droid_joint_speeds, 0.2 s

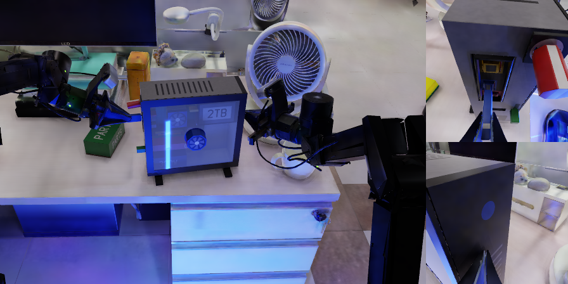R joints 11 118 73 35 -42 -8, 514 -78 168, 57 81 -17, 82 -57 0, 0. L joints 5 117 94 -45 59 61, 459 195 165, 26 -85 -46, -94 -33 8, 7. Camera -246 -40 699, 77 4 -64, 9 -99 5

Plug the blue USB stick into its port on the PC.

[0.00, 0.00, 0.00, 0.00, 0.00, 0.00, 1.00, 0.02, 0.00, -0.01, -0.02, 0.01, 0.06, 1.00]
